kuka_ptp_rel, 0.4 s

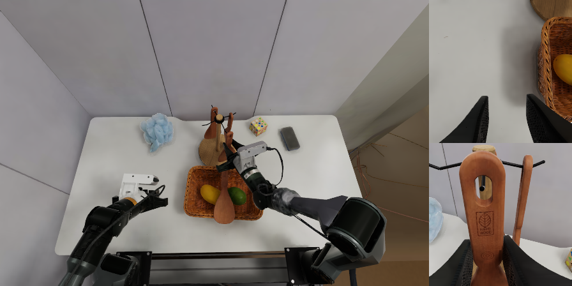R joints 43 101 -39 28 -47 -17, 373 -36 216, 88 41 -23, 42 -91 0, 25. L joints -18 50 -33 -6 45 -10, 209 225 200, 49 -18 -85, -10 -98 15, 34. Camera 20 33 915, 46 -2 -89, -3 -100 1

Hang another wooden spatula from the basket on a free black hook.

R: PTP_REL {A1 -0.04, A2 0.00, A3 -0.22, A4 0.05, A5 0.25, A6 -0.18}
R: GRIP(0.0)
L: GRIP(34.0)
